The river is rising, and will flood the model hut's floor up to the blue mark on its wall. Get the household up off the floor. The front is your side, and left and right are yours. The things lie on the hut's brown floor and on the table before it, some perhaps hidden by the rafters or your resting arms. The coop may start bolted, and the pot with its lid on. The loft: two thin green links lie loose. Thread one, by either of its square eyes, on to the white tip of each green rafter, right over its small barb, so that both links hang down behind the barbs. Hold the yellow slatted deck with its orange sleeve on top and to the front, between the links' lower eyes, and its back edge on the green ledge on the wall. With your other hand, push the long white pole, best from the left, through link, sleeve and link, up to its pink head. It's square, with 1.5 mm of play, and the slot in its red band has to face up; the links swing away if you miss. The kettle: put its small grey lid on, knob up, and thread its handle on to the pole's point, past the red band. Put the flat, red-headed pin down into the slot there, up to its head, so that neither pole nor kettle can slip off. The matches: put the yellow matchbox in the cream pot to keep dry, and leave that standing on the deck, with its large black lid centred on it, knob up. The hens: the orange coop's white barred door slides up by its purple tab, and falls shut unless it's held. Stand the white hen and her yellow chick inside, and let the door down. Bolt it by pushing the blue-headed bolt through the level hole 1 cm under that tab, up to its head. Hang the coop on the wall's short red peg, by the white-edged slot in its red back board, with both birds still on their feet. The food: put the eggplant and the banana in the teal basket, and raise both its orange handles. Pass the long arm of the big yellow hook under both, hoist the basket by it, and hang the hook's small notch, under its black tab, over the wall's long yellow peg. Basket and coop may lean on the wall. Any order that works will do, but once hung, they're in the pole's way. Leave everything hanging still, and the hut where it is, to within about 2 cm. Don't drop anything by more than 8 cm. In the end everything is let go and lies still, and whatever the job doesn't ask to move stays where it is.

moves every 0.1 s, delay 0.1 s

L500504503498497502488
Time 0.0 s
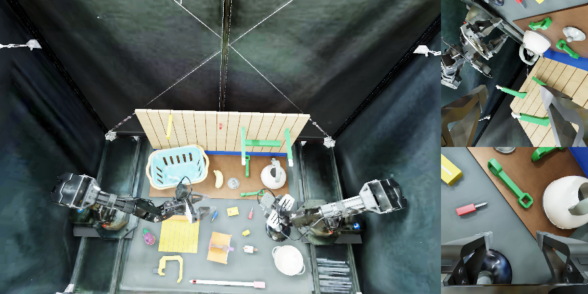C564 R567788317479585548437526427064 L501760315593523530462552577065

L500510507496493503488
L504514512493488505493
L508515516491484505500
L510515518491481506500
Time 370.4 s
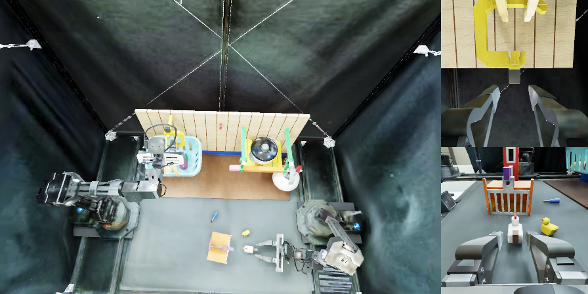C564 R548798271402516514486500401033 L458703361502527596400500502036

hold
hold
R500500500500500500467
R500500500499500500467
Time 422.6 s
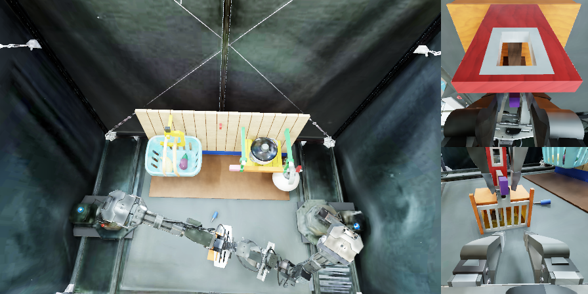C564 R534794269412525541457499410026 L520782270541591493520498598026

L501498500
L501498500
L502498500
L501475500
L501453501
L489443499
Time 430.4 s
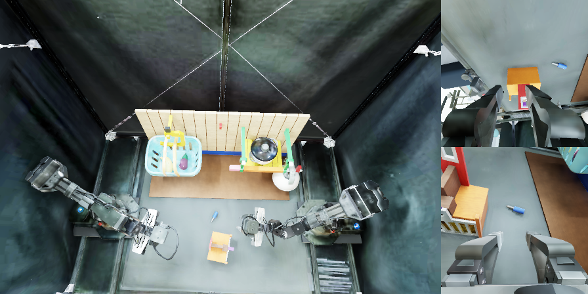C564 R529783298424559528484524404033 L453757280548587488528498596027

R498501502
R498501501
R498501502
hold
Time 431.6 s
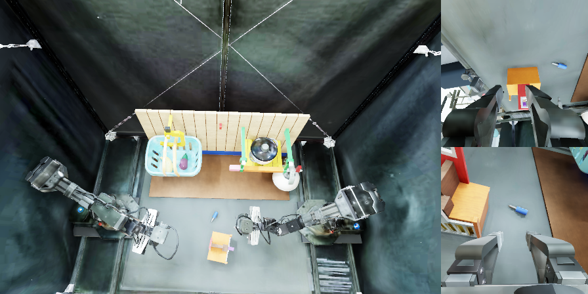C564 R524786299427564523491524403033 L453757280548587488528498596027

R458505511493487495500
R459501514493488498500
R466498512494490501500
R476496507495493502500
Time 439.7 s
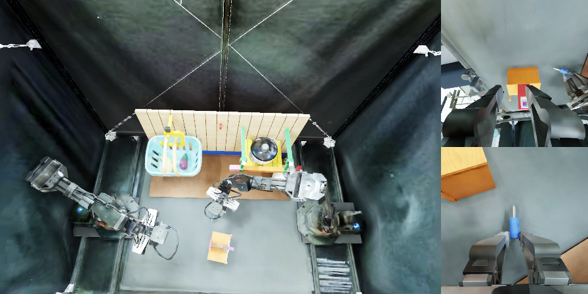C564 R504798313470586459585504447013 L453757280548587488528498596027

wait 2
R504498498500501499490
R515494494501503496490
R530490488503506493490
R545488483504508490490
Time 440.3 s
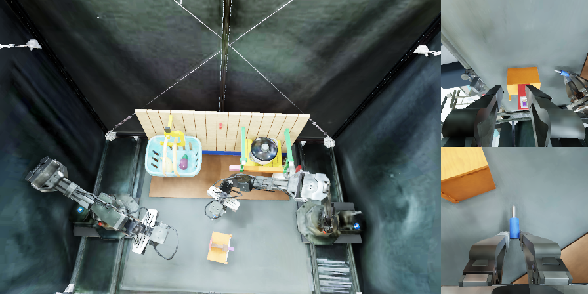C564 R507796313470587461583503444013 L453757280548587488528498596027

R554488479505509490490
R558491480505510490490
R556494483505509491490
R549499487505508492490
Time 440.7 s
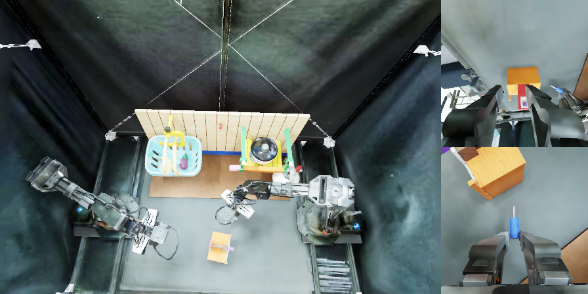C564 R523789307474592469574498433013 L453757280548587488528498596027

R536504492504505494490
R521507495502501495490
R510508498501499497490
R506509498
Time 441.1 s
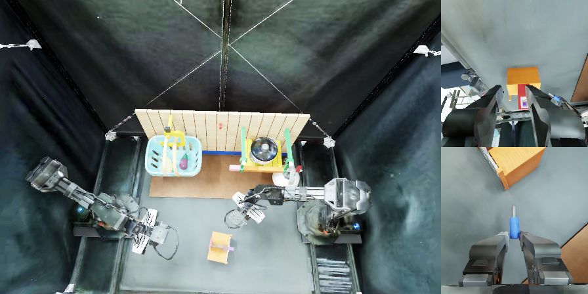C564 R533786304476594475569498428013 L453757280548587488528498596027

R506509498
R506509498
R506509498
R504507498
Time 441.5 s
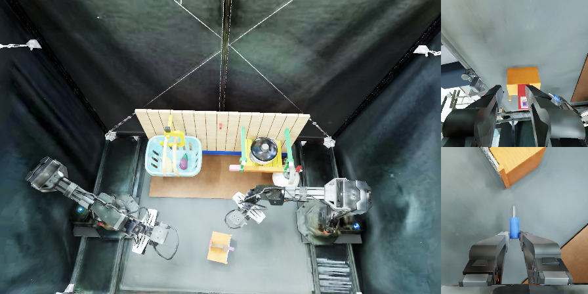C564 R534787304477594475569498428013 L453757280548587488528498596027

R503505498
R502504499
R501504499
R501503500
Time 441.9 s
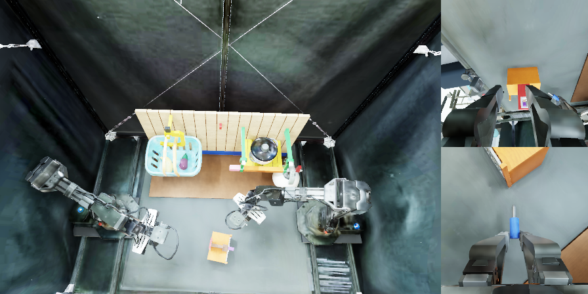C564 R534788304478594475570497428013 L453757280548587488528498596027

hold
hold
R499500498
R494499493498501502490
R488497485496502506490
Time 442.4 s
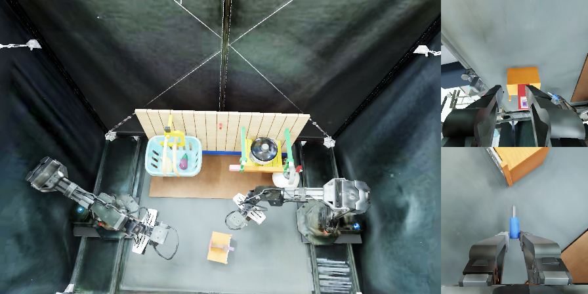C564 R534789303478594474570496428013 L453757280548587488528498596027

R482494476495503509490
R478491469493504512490
R475487462492505514490
R473484459491507516490
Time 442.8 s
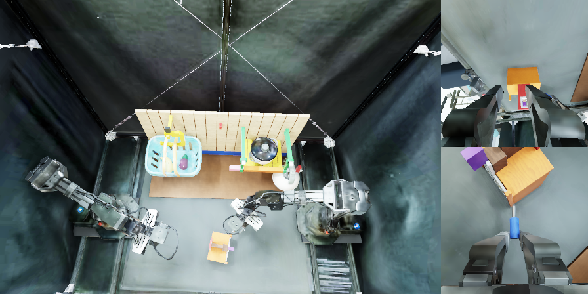C564 R528788295468590470567499426013 L453757280548587488528498596027

R471479457490508517490
R472475456489510517490
R474474458489513517490
R477473461489515516490
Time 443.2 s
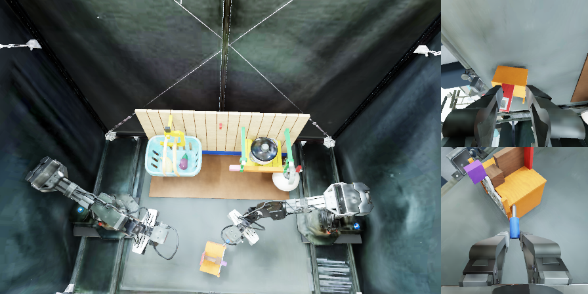C564 R519784280449578464560502420013 L453757280548587488528498596027

R483474465489517514490
R488477472490519512490
R494481478491520509490
R500486484492522506490
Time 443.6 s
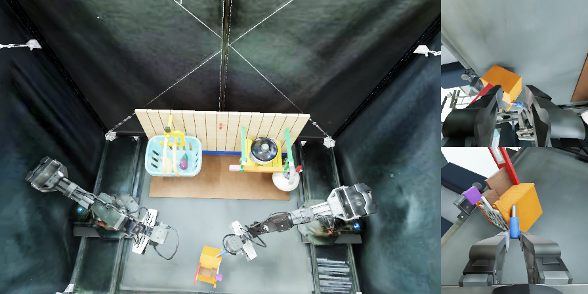C564 R514778268431565468542500409013 L453757280548587488528498596027

R507491489493522504490
R513496494495522501490
R519501498497521498490
R525505501498520495490
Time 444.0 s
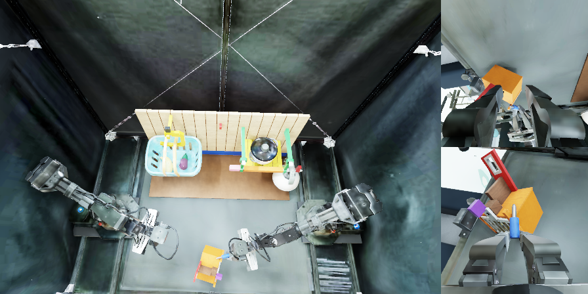C564 R516777264423561482520495402013 L453757280548587488528498596027

R529510503499519493490
R532511504500517493490
R533510505501515493490
R531509506502513493490
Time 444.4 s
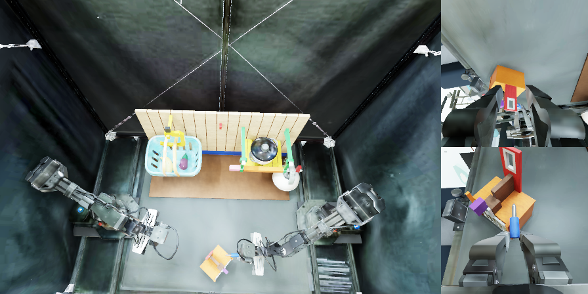C564 R527782265428569501493495400013 L453757280548587488528498596027

R529508507502511493490
R525507506502508494490
R519504505502506495490
R511501503501504497490
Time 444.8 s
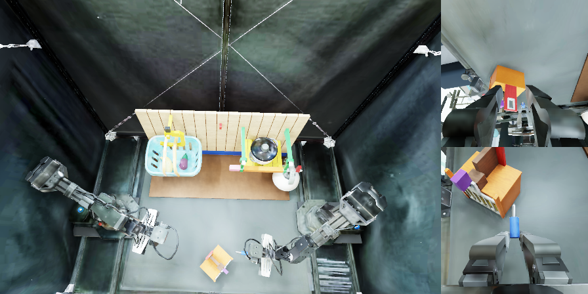C564 R538786267435575512480499402013 L453757280548587488528498596027

R504498501
R500496500
R498496500
R498495500
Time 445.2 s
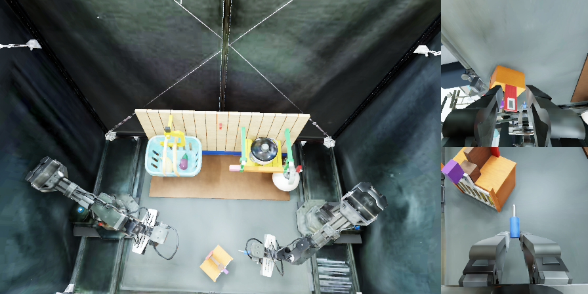C564 R540787267438577515476500403013 L453757280548587488528498596027

R499497500
R499498500
hold
hold
